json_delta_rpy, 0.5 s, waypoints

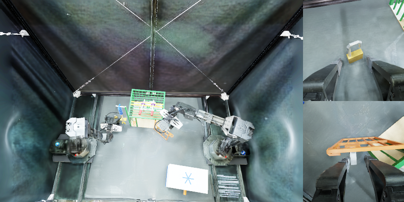R 114 -103 180, -23 22 -95, 67 74 1, 24. L 221 265 11, 86 -12 -49, -14 -99 -1, 44. Camera -216 10 1234, 44 -1 -90, 1 -100 2

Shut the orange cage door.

{"right": {"position": {"x": -2.0, "y": -3.7, "z": -10.0}, "rotation": {"roll": -0.8, "pitch": 0.4, "yaw": -0.5}}}
